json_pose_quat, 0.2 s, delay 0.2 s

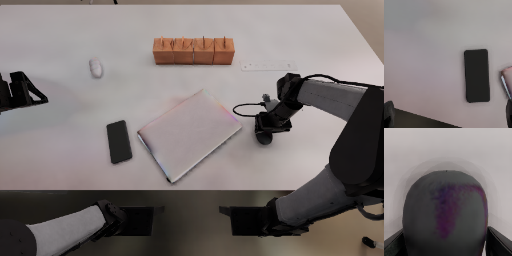R 314 -293 24, -2 0 -100, 0 -100 0, 65. L 251 388 300, 39 11 -91, 30 -95 1, 98. Camera 59 2 583, 43 0 -90, 0 -100 0
{"right": {"position": [0.314, -0.293, 0.024], "rotation": [0.001, -1.000, 0.002, 0.010], "gripper": 0.065}, "left": {"position": [0.251, 0.388, 0.300], "rotation": [0.027, -0.967, -0.151, -0.206], "gripper": 0.098}}

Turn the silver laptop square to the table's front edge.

{"right": {"position": [0.314, -0.292, 0.044], "rotation": [0.003, -1.000, 0.004, 0.010], "gripper": 0.098}, "left": {"position": [0.264, 0.353, 0.262], "rotation": [-0.016, -0.978, -0.084, -0.191]}}
